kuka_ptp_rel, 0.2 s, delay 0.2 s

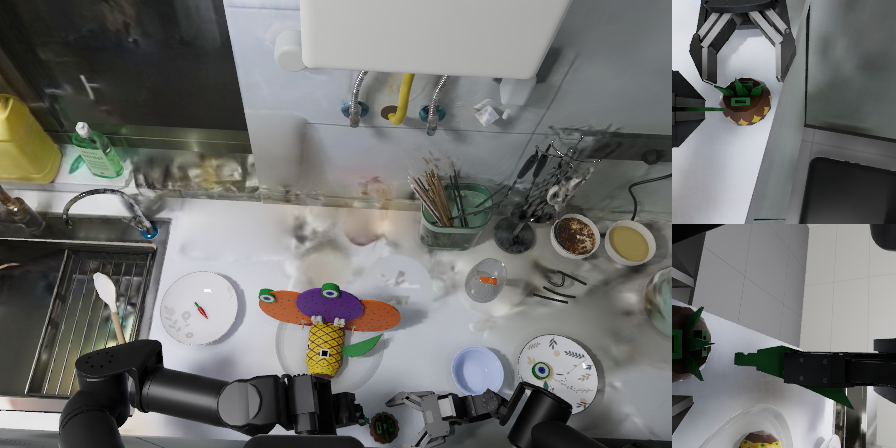R joints -36 -74 87 -102 -32 -32 44, 210 -163 30, -19 89 -41, 98 20 0, 79. L joints -54 34 -90 -136 -42 20 -71, 217 -85 97, 8 -47 -88, -16 87 -47, 3. Camera 52 -26 1252, 45 0 -89, 5 -100 2

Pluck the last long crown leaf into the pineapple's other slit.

R: PTP_REL {A1 -1.73, A2 -4.86, A3 -0.97, A4 -4.20, A5 -1.24, A6 4.35, A7 1.13}
R: GRIP(73.2)
L: PTP_REL {A1 -0.70, A2 6.68, A3 1.95, A4 1.41, A5 3.53, A6 -8.23, A7 7.68}
L: GRIP(0.0)
